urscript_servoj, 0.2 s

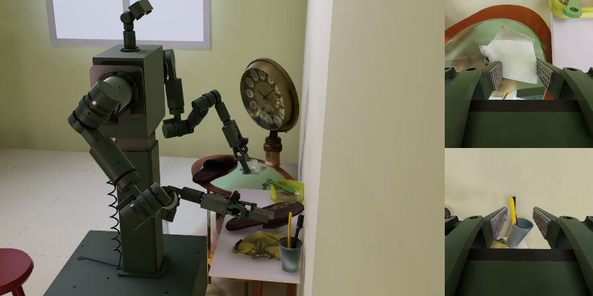R joints 138 -66 -26 96 -33 -112 -70, 513 -367 167, 93 -36 -5, -34 -90 26, 48. L joints -96 -93 148 -123 17 111 -43, 423 225 85, 42 -5 -91, -12 -99 1, 52. Camera 518 -1775 908, -10 93 -34, 99 10 0
servoj([2.4062, -1.1457, -0.4594, 1.6760, -0.5798, -1.9526, -1.2238]) # right
rq_move(110) # right
servoj([-1.6679, -1.6171, 2.5758, -2.1381, 0.2964, 1.9291, -0.7525]) # left
rq_move(99) # left

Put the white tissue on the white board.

rq_move(106) # right
servoj([-1.7857, -1.7441, 2.6619, -2.0370, 0.1645, 1.9165, -0.5599]) # left
rq_move(122) # left
